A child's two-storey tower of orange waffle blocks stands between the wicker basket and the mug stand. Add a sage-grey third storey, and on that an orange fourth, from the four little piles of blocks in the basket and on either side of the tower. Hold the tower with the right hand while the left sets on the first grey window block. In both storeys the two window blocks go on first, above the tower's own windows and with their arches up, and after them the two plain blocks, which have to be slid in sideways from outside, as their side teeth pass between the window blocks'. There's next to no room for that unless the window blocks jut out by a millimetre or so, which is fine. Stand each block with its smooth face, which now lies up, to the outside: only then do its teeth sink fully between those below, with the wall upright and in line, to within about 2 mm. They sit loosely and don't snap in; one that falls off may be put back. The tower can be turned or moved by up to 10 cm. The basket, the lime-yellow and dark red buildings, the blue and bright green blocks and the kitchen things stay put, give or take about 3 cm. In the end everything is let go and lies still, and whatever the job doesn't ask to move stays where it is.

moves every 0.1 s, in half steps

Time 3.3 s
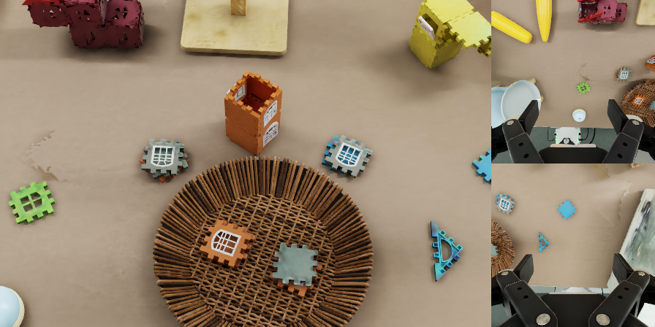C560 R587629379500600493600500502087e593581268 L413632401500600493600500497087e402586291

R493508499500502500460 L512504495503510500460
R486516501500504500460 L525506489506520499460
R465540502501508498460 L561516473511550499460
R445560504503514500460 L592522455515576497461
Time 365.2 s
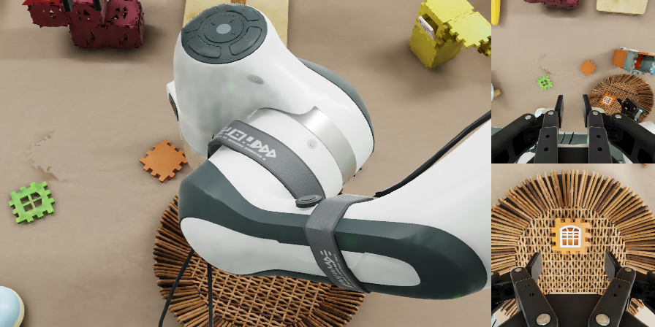C560 R492697348501600501535499594072e576585276 L454641384499600500600501501028e407581275

R480504499 L495498491
R486504501 L497500495
R495504503
hold
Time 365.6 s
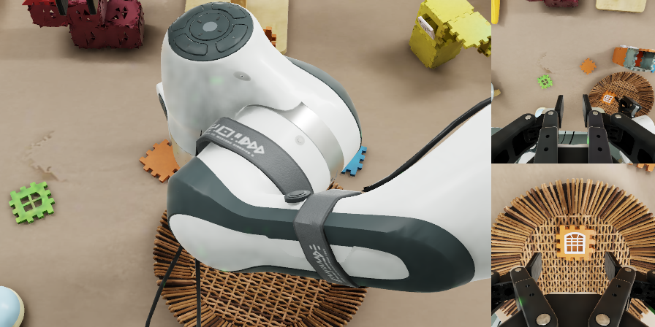C560 R489697348500600499536500593072e575586278 L453641383500600501600500501028e406581273

L502502504
L502500504
R501496498 L502500504
R503496497 L502500504
R503498497 L502500504
R504498498 L502500504
R504498498 L502500504
R504498498 L502500504
R504498498 L502500504
R504498498 L502500504
R504498498 L502498504
R504498498 L503498503
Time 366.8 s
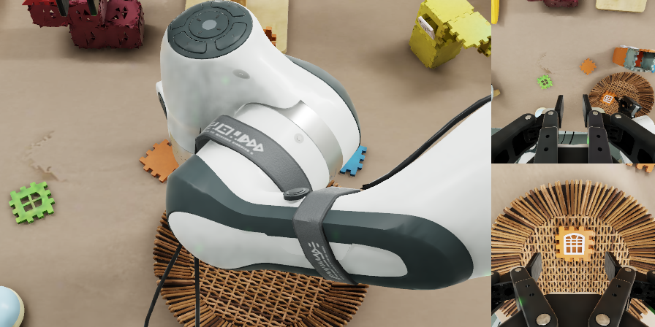C560 R489697348500600499536500593072e575586278 L453642383500600500600500501028e406581273

hold
hold
R504502498
hold
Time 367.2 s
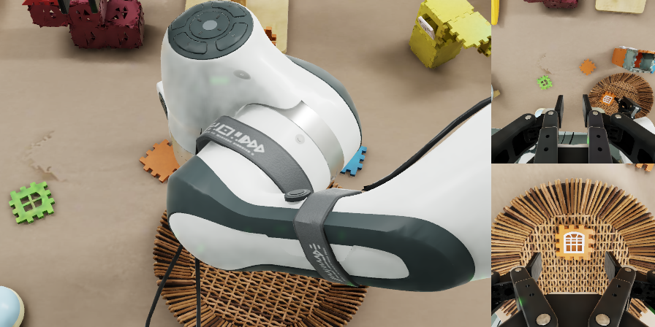C560 R489697348501600500536500593072e575586278 L453641384500600501600500501028e406581273

hold
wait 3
R497510500
R497520500
R497538500
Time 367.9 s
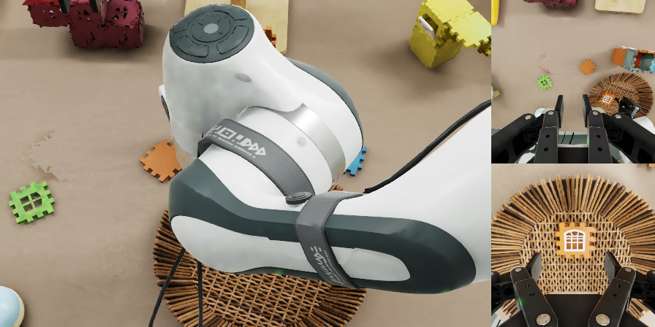C560 R490698347502600499536500593072e575586278 L454641384500600501600500501028e406581273

R495552503
R491562505
R486566507
R484560507
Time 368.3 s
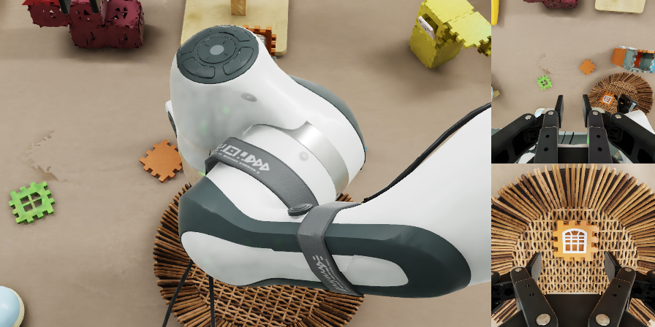C560 R492705347502600499535500594072e575587280 L454641384500600501600500500028e406581273

R481554507
R481540507
R481532507
R481522507
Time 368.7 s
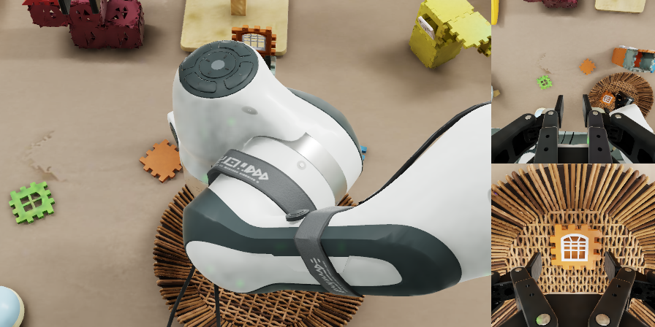C560 R492709347502600499535500594072e574588282 L454641384500600500600500500028e406581273

R481516507
R481512507
R482512506
R485510506
